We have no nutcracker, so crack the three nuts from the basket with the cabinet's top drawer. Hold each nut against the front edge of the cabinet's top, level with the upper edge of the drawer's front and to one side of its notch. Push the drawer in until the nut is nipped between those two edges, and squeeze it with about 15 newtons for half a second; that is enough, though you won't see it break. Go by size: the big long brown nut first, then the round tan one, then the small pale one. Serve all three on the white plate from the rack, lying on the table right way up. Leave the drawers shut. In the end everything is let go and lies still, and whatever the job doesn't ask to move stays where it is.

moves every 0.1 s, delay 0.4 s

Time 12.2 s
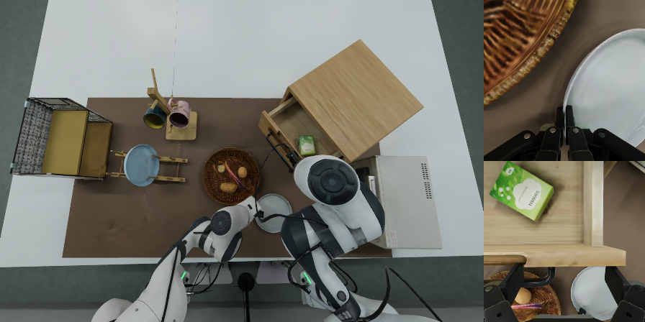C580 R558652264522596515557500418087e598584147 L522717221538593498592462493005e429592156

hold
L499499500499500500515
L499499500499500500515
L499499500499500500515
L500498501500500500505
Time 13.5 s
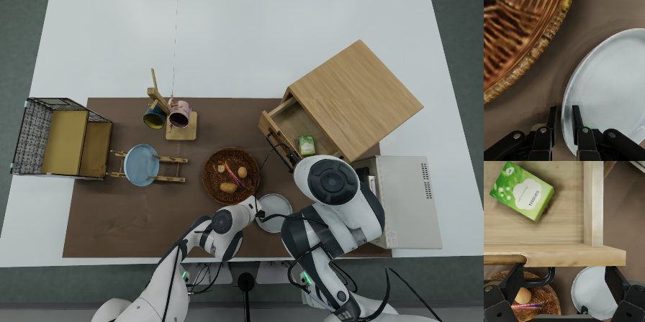C580 R558652264522596515557500418087e598584147 L523717221538593497592462493020e430592157

L488475501
R488500491 L482462502
R476500483 L479453502
R459505471500491499500 L474451503
R448511463501482498500 L472451504
R453520465502470496500 L463449509
R464527470503461495500 L456446513
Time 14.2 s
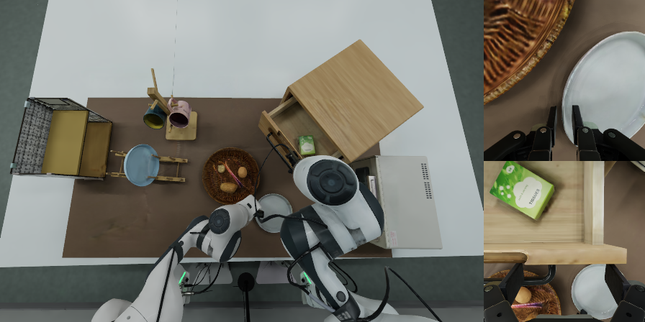C580 R558652264522596515557500418087e598584147 L522713222538593496592462493020e428591154

R476530478504454495500 L451442517
R484531483505451494500 L448439520
R486531484506450494495 L448439520
R486531483507449494495 L448439521
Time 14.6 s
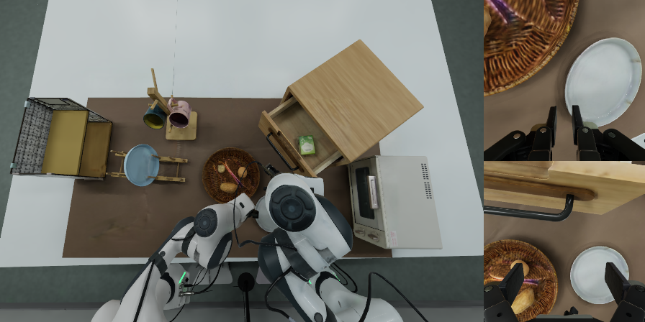C580 R540655255520596518571498430087e596584145 L513696225538593496592462493020e422587142

R485530482507448494495 L447443524502500502500
R485530481507448494500 L446446527503501503500
R484530481507448494500 L443452533506503503500
R484530481507449494500 L441458538509505504500
